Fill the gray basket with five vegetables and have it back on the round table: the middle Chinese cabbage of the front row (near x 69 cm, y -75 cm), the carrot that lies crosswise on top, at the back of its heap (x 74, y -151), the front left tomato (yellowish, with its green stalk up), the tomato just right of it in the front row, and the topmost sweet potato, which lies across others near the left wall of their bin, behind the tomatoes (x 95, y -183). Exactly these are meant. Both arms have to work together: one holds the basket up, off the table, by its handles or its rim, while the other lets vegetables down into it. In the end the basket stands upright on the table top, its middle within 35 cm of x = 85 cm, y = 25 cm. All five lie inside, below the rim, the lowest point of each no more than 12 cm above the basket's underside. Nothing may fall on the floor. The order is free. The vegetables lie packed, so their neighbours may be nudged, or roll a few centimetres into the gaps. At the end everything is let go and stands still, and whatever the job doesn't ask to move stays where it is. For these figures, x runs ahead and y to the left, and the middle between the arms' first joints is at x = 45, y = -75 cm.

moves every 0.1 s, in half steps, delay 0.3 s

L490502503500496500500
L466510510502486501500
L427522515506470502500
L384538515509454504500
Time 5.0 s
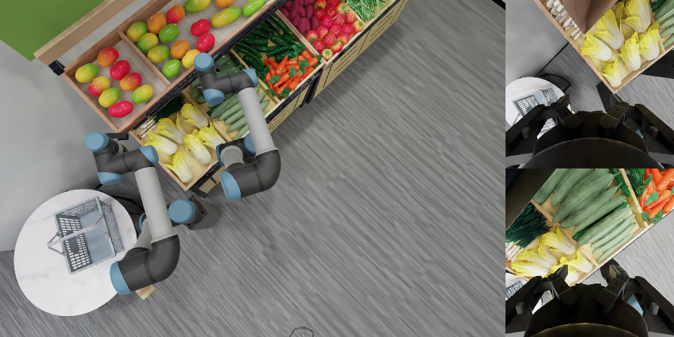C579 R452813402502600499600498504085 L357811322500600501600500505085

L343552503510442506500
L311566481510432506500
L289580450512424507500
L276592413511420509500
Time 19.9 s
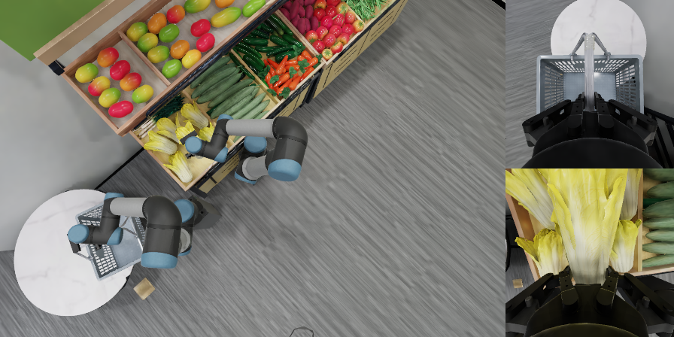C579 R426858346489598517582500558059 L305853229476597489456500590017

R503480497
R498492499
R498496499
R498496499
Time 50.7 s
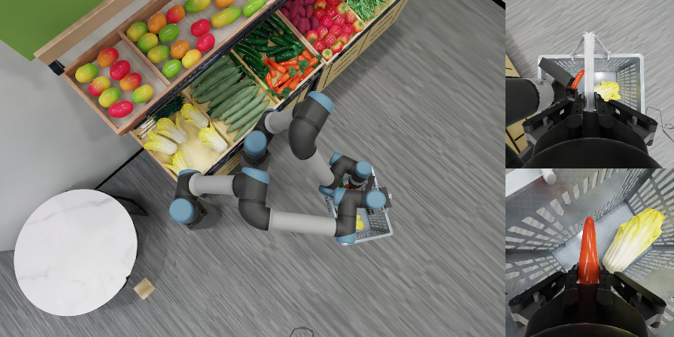C579 R641891295516598487458494409034 L639837274525597505520500402017

R497516503
R497504503
R497504501
R497504501
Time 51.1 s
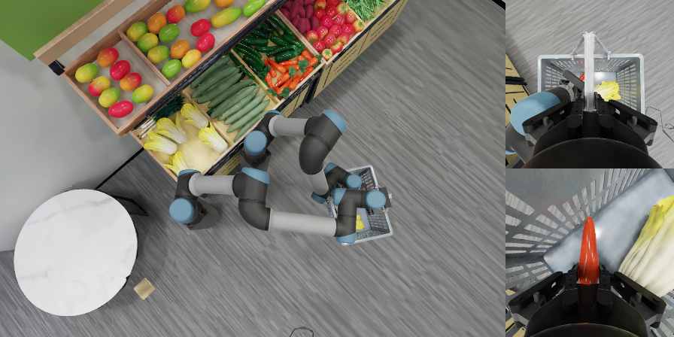C579 R641904295521598496458505410034 L639837274525597505520500402017

R497504501
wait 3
R498500499500500500540
R500500500500500500540
R500500500500500500540
R500500500500500500533
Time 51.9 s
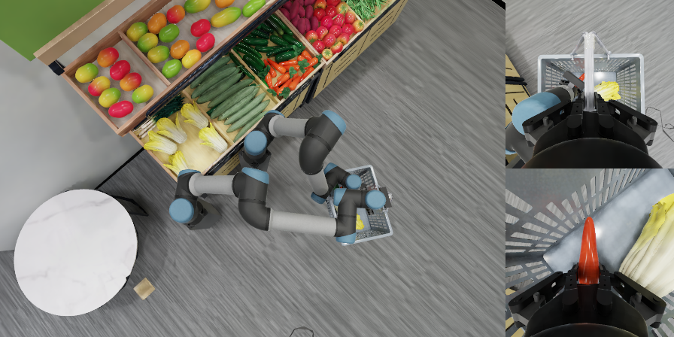C579 R641905295520598496458505410034 L639837274525597505520500402017

R500498500500500500521
R500498500500500500510
hold
hold
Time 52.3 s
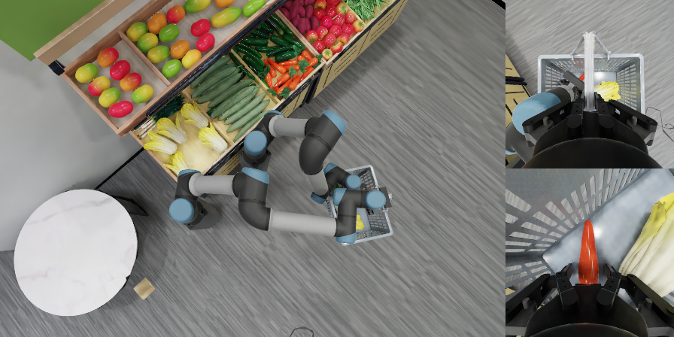C579 R641905295520598496458505410071 L639837274525597505520500402017

R500484500496498500500
R499440497487498505500
R494380500475498514500
R486322503463500517500
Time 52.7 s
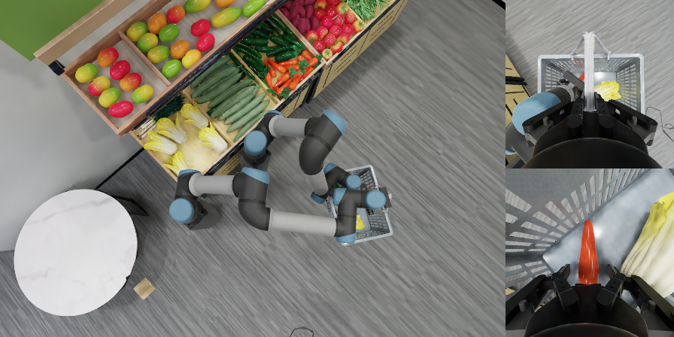C579 R641905295520598496458505410076 L639837274525597505520500402017

R472282510456500519500
R458266517453500515500
R450274523455498514500
R450310523462498508500
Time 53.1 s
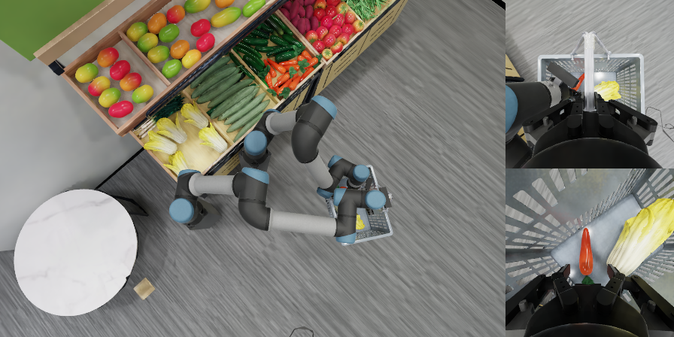C579 R639883295512597480459487410077 L639837274525597505520500402017

R465372518474500505500
R483440510488500502500
R497484503
hold
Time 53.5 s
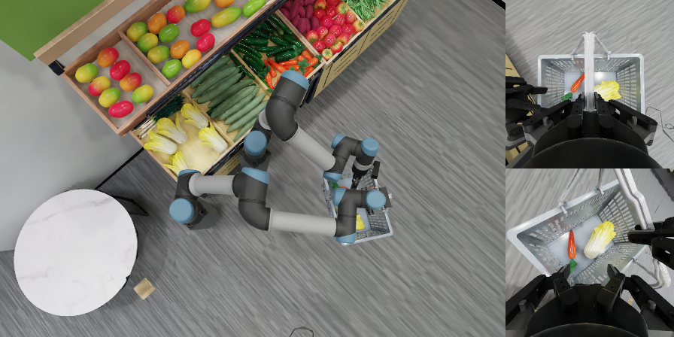C579 R630845298505590456461461416076 L639837274525597505520500402017

hold
hold
hold
hold
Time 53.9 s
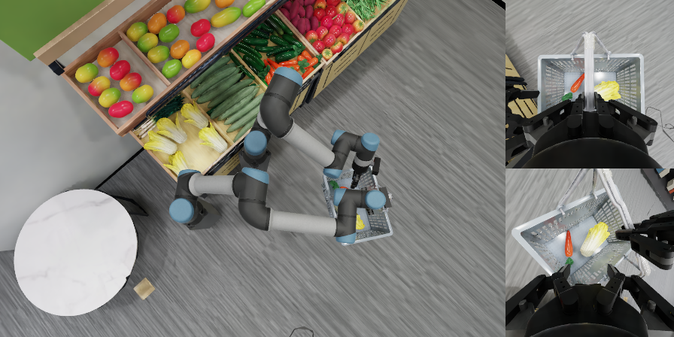C579 R629841299505588453462458418077 L639837274525597505520500402017

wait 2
R510500508
R534500529503498497500
R571500564506494496500
R606502604510490496500
R633506650513488495500
R647512694517486496500
R650516741519484497500
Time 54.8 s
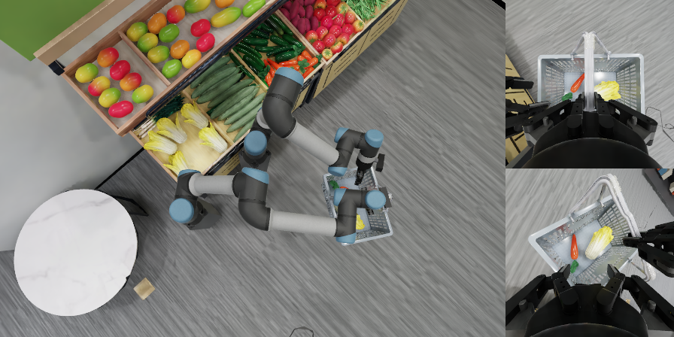C579 R636840306507589455462461416076 L639837274525597505520500402017

R640522785522482500500
R584520696513488499500
R567524722514488502500
R550532773516486504500
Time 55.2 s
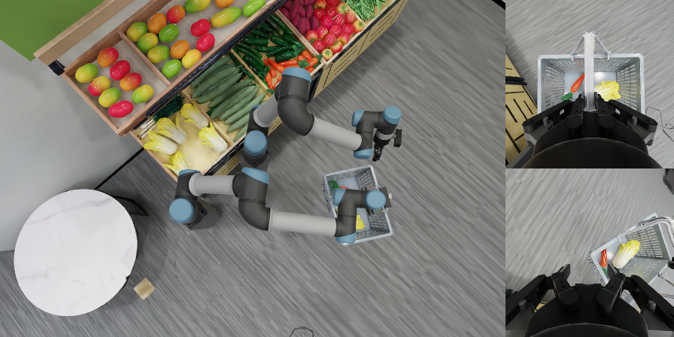C579 R662841342513593465469470409076 L639837274525597505520500402017

R544526745514488503500
R511534757513490505500
R482540795514488508500
R483536763512490507500
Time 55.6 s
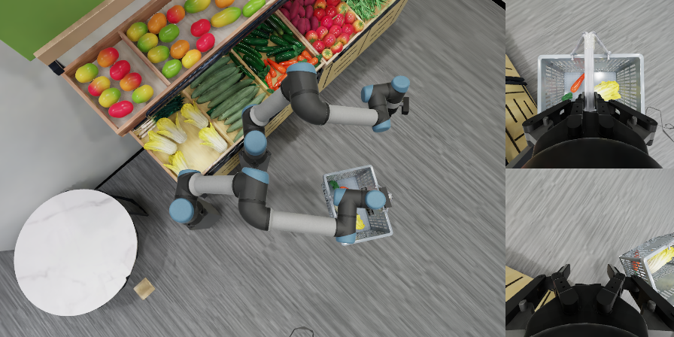C579 R676845387515596476478479405076 L639837274525597505520500402017

R451540757510490508500
R415548776508490512500
R423542745507490509500
R399544725506492511500
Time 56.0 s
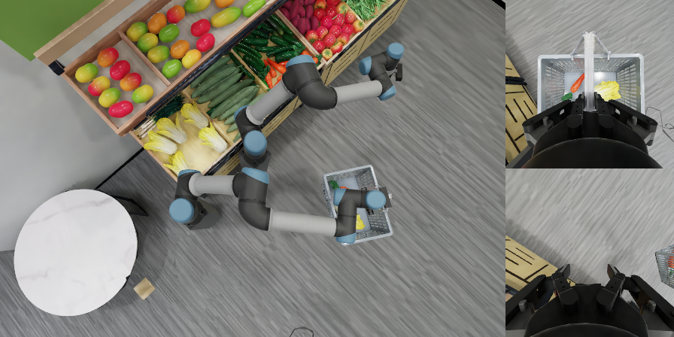C579 R674850435513598484484486402077 L639837274525597505520500402017

R373546725504492510500
R386540700505492509500
R380540667503492508500
R372540655503494510500
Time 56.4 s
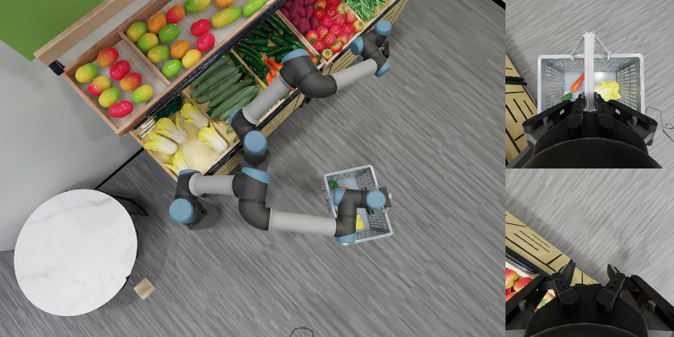C579 R659856476508599489490489401076 L639837274525597505520500402017

R340544685502492512500
R373538631501494509500
R416528578500496506500
R463518532
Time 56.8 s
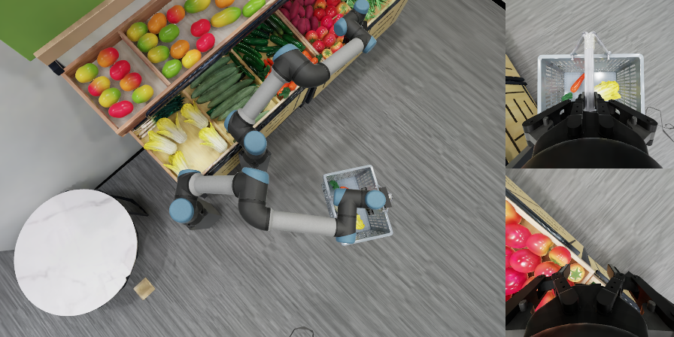C579 R635863510503600491496491400076 L639837274525597505520500402017

R488510508
R497508501
R497508501
R497508501
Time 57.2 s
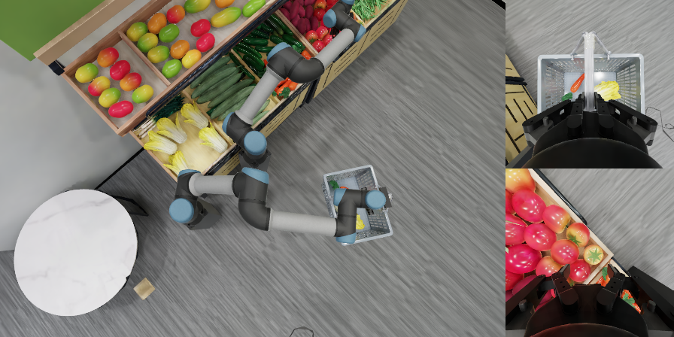C579 R622866524500600492498492400076 L639837274525597505520500402017

R497506501
R498504499
hold
hold
hold
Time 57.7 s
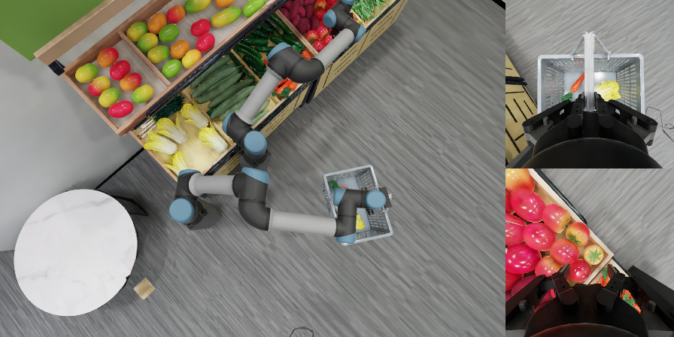C579 R621867524499600491498491400077 L639837274525597505520500402017

hold
R502550490492500499500
R501644466477500499500
R499682454472500499500
R497622466480500501500
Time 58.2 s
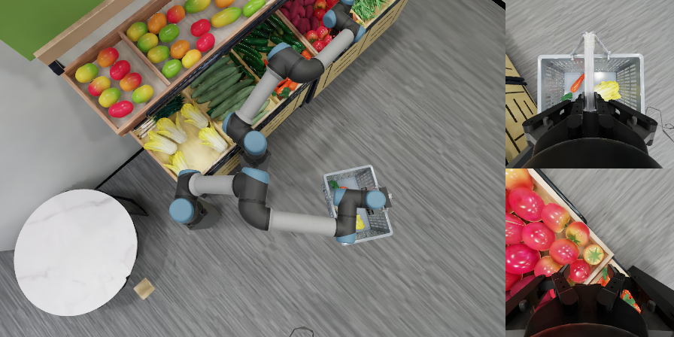C579 R621868524499600491498491400076 L639837274525597505520500402017

R498540488
R499506497
R499506497
R499506497
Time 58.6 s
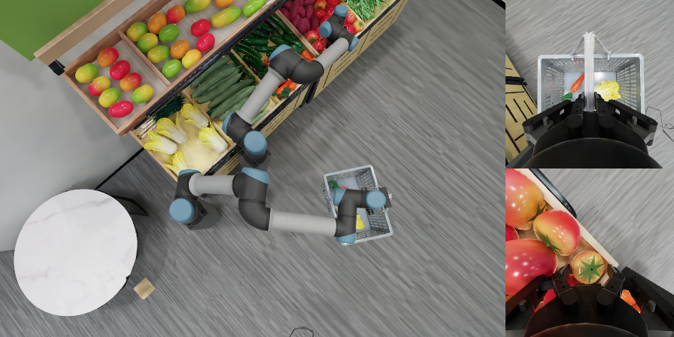C579 R621891518500598478498478402077 L639837274525597505520500402017

R499506497
R498504499
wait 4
R500502500500500500460
R500500500500500500460
R500500500500500500460
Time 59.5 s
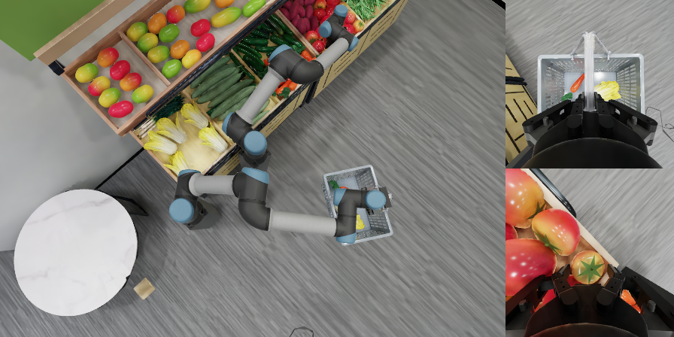C579 R621891518500598478498478402077 L639837274525597505520500402017

R500500500500500500460
R498500499500500500460
R500498500502500501460
R499458497500500500460
